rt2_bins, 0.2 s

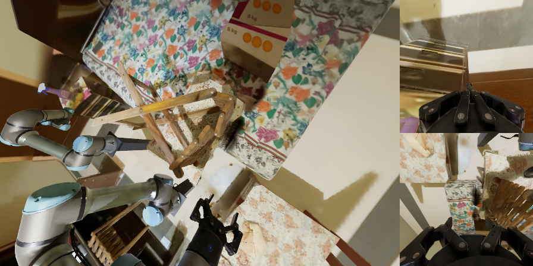R 372 -584 1004, 47 2 -88, 2 100 3, 87. L -161 1173 462, 8 54 -83, -99 14 0, 0. Camera 555 -513 1458, -6 28 -96, 54 -80 -27

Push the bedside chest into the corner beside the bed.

0 128 128 128 128 128 128 1 127 138 129 131 127 125 255
